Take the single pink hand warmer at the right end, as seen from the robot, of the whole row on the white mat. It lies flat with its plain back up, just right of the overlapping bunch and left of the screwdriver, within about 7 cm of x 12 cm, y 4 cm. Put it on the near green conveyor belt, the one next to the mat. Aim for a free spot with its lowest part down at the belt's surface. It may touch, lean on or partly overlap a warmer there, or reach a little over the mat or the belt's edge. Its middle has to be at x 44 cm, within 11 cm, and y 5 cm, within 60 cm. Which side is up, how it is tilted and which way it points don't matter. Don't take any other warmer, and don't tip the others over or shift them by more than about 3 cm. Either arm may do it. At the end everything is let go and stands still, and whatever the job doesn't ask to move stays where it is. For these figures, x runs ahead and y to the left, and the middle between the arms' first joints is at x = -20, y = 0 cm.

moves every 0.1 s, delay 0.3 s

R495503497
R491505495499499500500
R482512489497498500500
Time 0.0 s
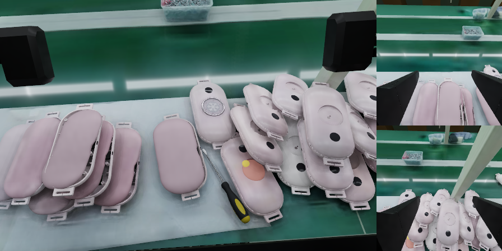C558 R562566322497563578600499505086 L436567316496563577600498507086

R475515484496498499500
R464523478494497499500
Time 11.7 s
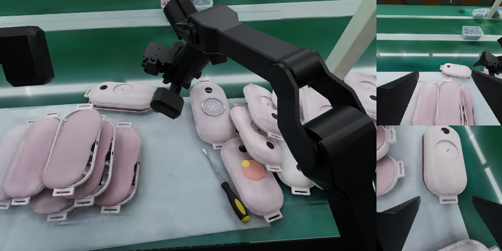C558 R482630345448585506523508597086 L437567316496563577600498507086

R487508502
R487505502
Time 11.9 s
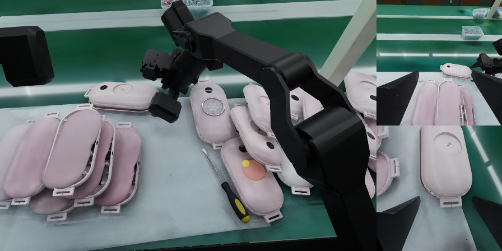C558 R480634345448585505524509597086 L437567316496563577600498507086

R488504501
R500500500
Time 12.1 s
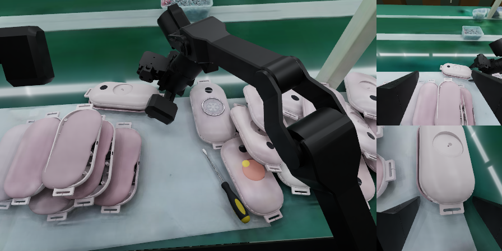C558 R478634346447585506524508597086 L437567316496563577600498507086

R500500500500500500500
R498502499
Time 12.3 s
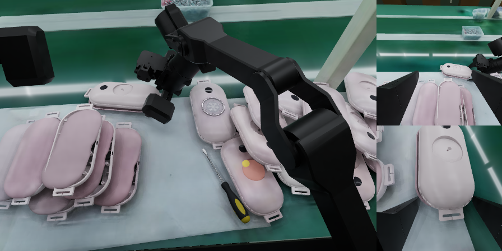C558 R477635346446584505524510597086 L437567316496563577600498507086

R498502500
R500502500
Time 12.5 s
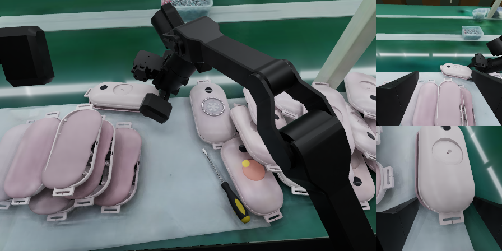C558 R477635346446584505523509597086 L437567316496563577600498507086

R501502500
R499503499499501499500
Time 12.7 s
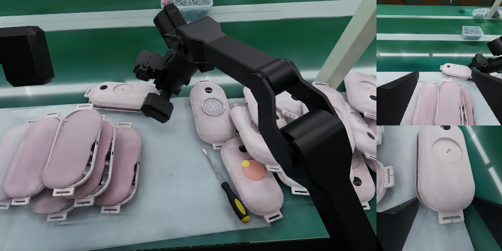C558 R477635346446584505524509597086 L437567316496563577600498507086

R497501499498501499500
R495501500497501499500
R494502500497501499500
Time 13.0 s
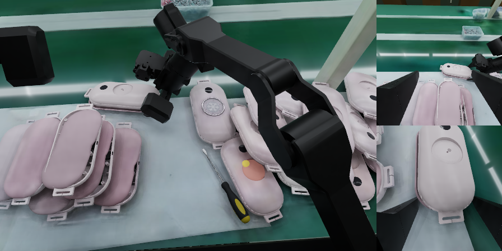C558 R477635346446584505524509597086 L437567316496563577600498507086

R496502500
R496502500
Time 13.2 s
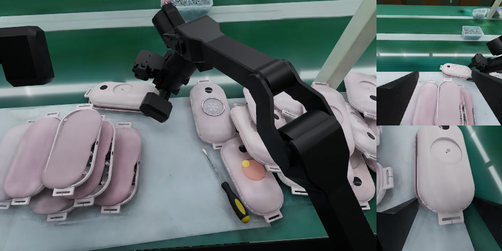C558 R476635347447585504525511596086 L437567316496563577600498507086

R497501499
R498501500
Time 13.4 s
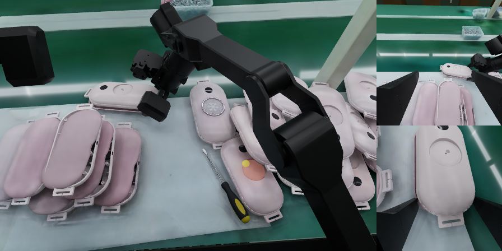C558 R476635347447585504526512596086 L437567316496563577600498507086

hold
R498501500
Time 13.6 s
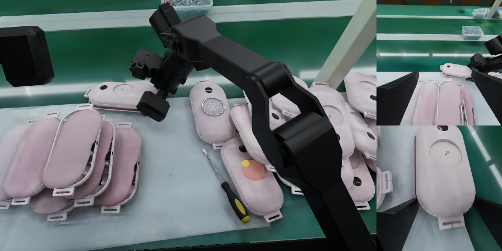C558 R475635347447585504526511596086 L437567316496563577600498507086

R498501500
R498501500
R499501500
R498501500
R499501500
R500502500
hold
R499501499500500500460
R499502499500500500460
R500501500500500500460
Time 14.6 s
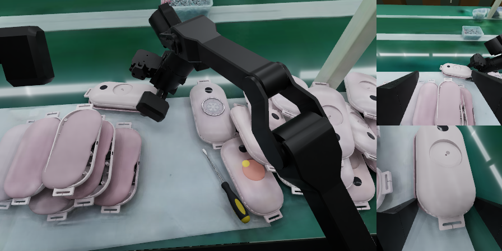C558 R475635347447585504526511596086 L437567316496563577600498507086

R501500501500500500460
R500501500500500500460
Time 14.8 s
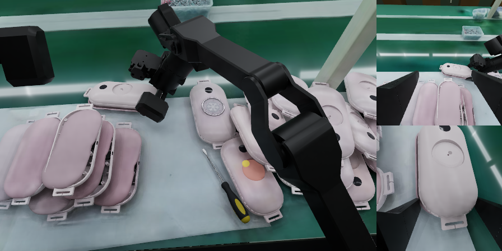C558 R475635346447585504526512596078 L437567316496563577600498507086

hold
hold
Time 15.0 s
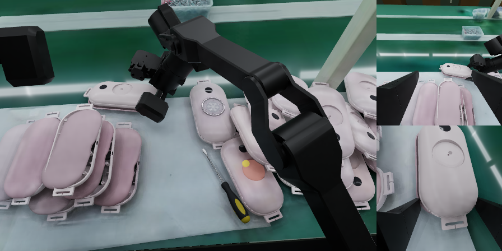C558 R475635346447585504526512596078 L437567316496563577600498507086

hold
hold
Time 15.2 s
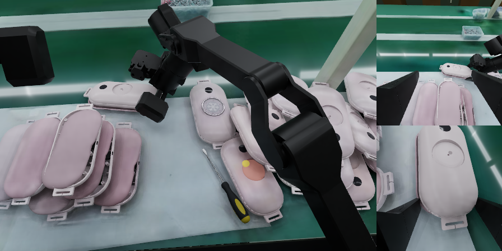C558 R475635346447585504526512596078 L437567316496563577600498507086

hold
hold
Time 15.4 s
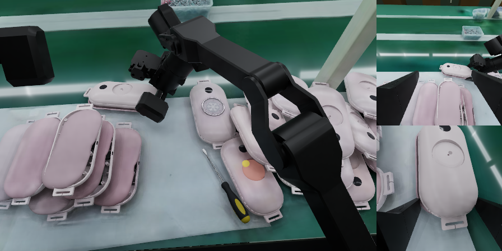C558 R475635346447584504526512596078 L437567316496563577600498507086

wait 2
R501499500
R501496500
R502493503500504499490
R502488505501508499490
R504488511502512500490
R504489513503514500490
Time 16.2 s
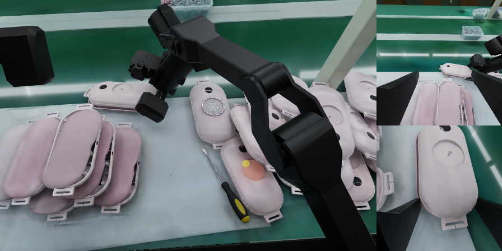C558 R475635346448585504527512596078 L437567316496563577600498507086

R505492516503516500490
R504495516503516499490
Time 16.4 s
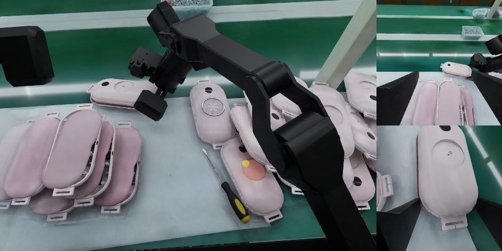C558 R476633348449586510535510593078 L437567316496563577600498507086

R504495518503516500490
R505497517503515500490
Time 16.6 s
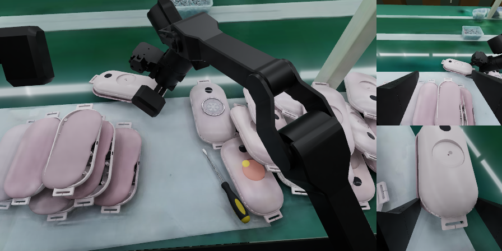C558 R477632351452586517545508589078 L437567316496563577600498507086

R504498516503515500490
R505497517503516499490
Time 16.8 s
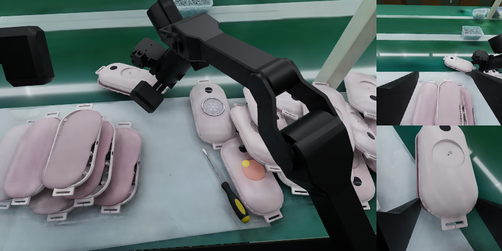C558 R478632354455586524555506584078 L437567316496563577600498507086

R503499516503516499490
R504500517503516500490
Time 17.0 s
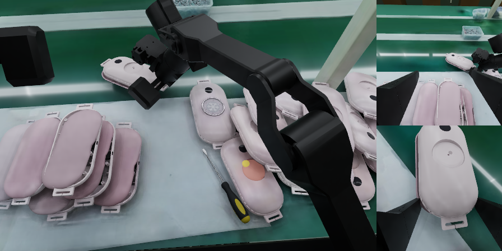C558 R479632358458586530563504578078 L437567316496563577600498507086

R504503514503512500490
R503505512502509500490
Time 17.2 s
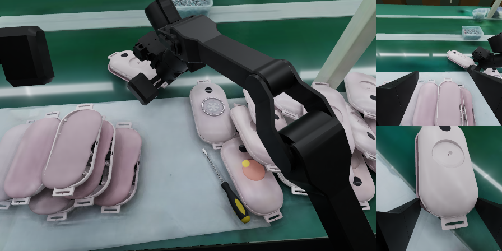C558 R480632361463586536572502570078 L437567316496563577600498507086

R502508507501504500490
R500506505
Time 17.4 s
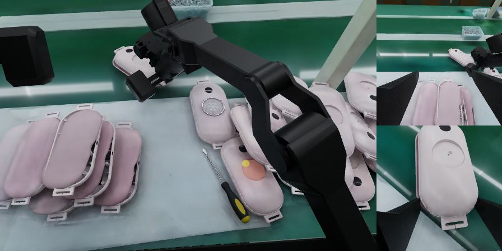C558 R480633363467585541578500562078 L437567316496563577600498507086

R500506502
R500505501
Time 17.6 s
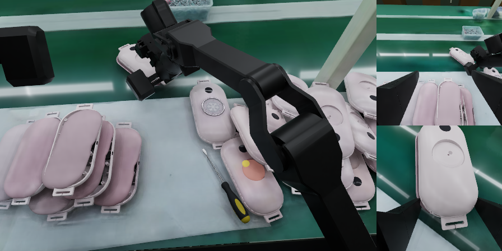C558 R481635365469585543580499560078 L437567316496563577600498507086

R500505500
R501503501
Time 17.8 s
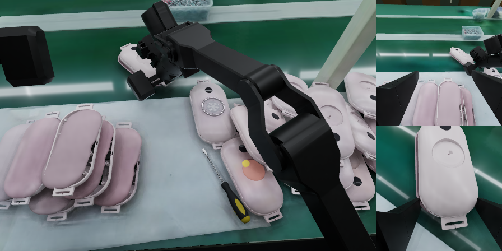C558 R481636365469585543580499560078 L437567316496563577600498507086

R501502500
hold
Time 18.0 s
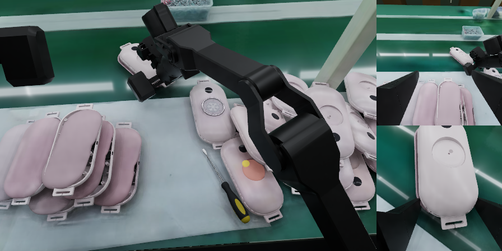C558 R481637365468584543580499560078 L437567316496563577600498507086

hold
R500503500
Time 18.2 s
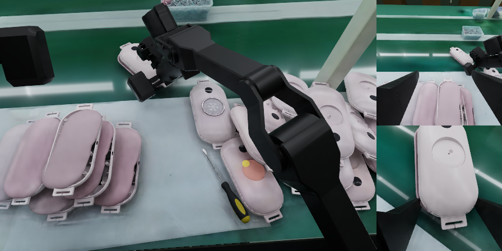C558 R481637365468584543580499560078 L437567316496563577600498507086

hold
hold
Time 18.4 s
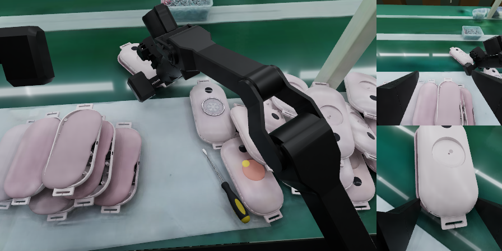C558 R481637365468584543580499560078 L437567316496563577600498507086

hold
hold
hold
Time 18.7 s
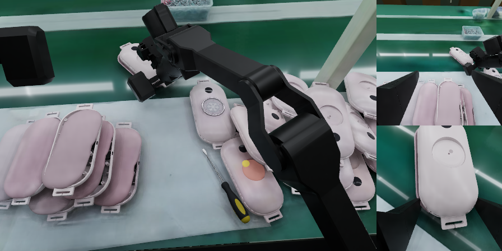C558 R481637365468584543580499560078 L437567316496563577600498507086

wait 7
R500500500500500500514
R500500500500500500509
R500500500500500500508
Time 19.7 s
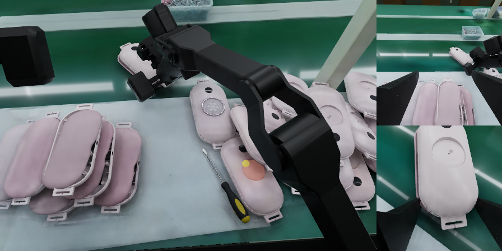C558 R481637365468584543580499560078 L437567316496563577600498507086

hold
R501497498
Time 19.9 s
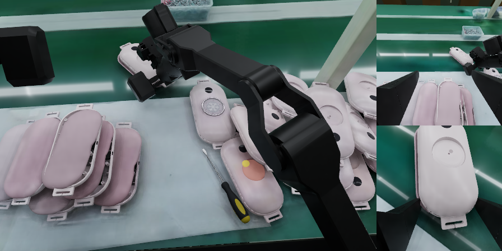C558 R481637366468584544580499559083 L437567316496563577600498507086

R502495496
R505490492
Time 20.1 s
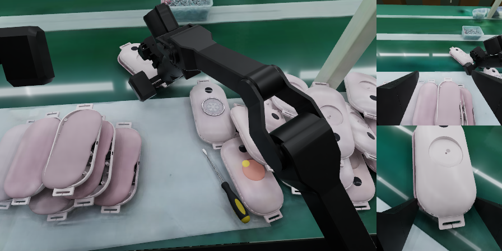C558 R481637366469584544580499559086 L437567316496563577600498507086

R507483490
R510474487
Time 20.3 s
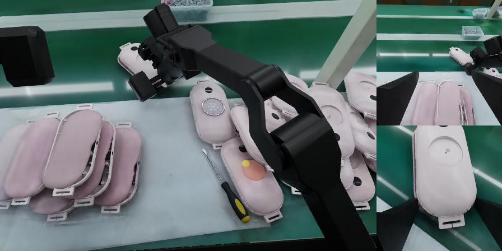C558 R482637365469585543580499559086 L437567316496563577600498507086

R511468486
R510466486
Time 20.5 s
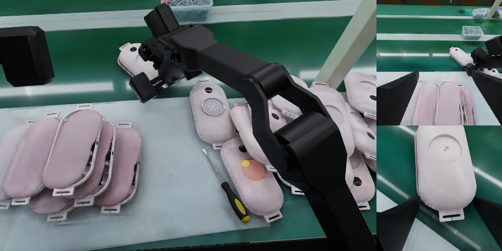C558 R483635363469585543580499560086 L437567316496563577600498507086

R510467487
R507476490
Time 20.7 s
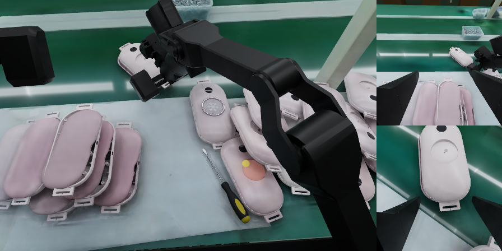C558 R485629360469585543580499560086 L437567316496563577600498507086

R504484494
R502492498
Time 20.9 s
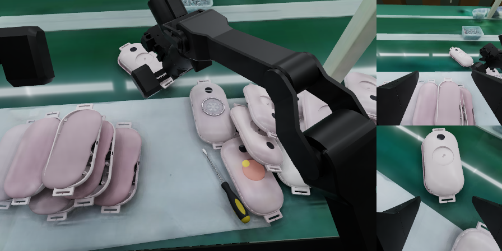C558 R487622358469585543580499560086 L437567316496563577600498507086

R501496499
R500498499
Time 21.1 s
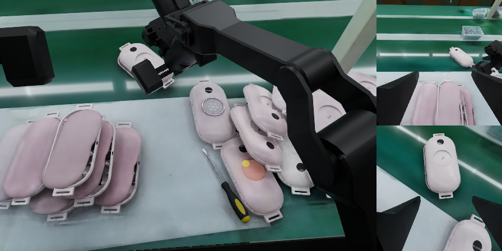C558 R487619357468584543580499560086 L437567316496563577600498507086

hold
hold
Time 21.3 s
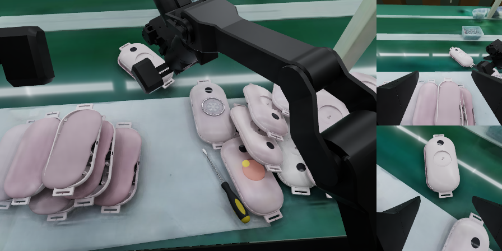C558 R488618357469585543580499560086 L437567316496563577600498507086

hold
hold
hold
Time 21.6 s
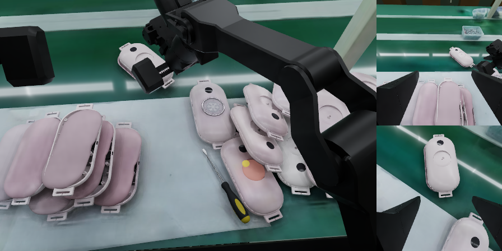C558 R488618356468584543580499560086 L437567316496563577600498507086

hold
hold
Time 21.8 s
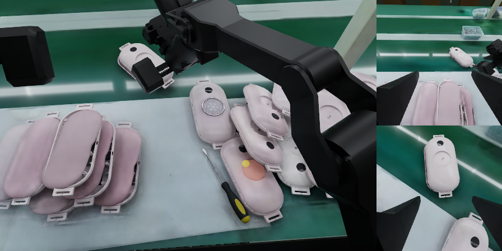C558 R488618356468584543580499560086 L437567316496563577600498507086

hold
hold
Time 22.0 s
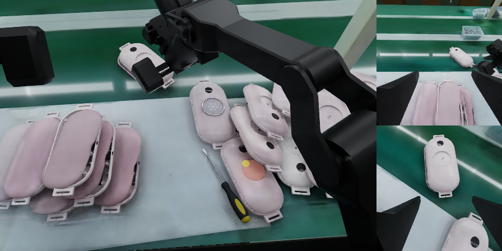C558 R488618356468584543580499560086 L437567316496563577600498507086

hold
hold
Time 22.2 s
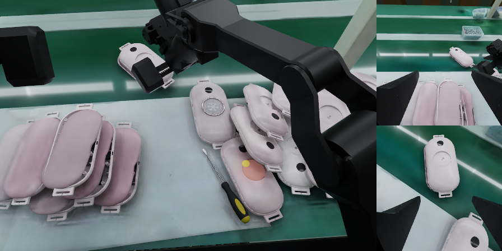C558 R488618356468584543580499560086 L437567316496563577600498507086

hold
hold
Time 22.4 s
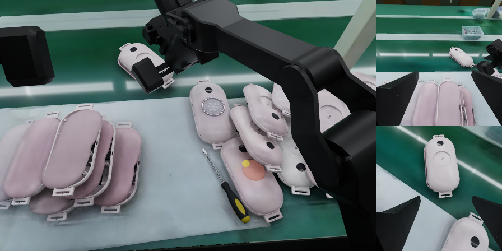C558 R488618356468584543580499560086 L437567316496563577600498507086

hold
hold
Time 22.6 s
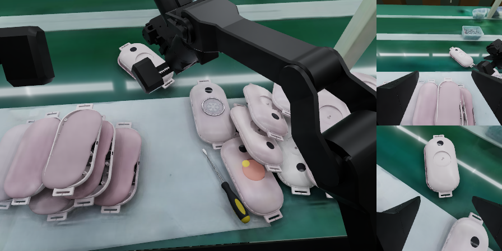C558 R488618356468584543580499560086 L437567316496563577600498507086

hold
hold
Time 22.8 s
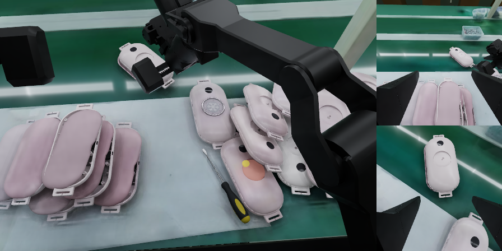C558 R488618356468584543580499560086 L437567316496563577600498507086

done
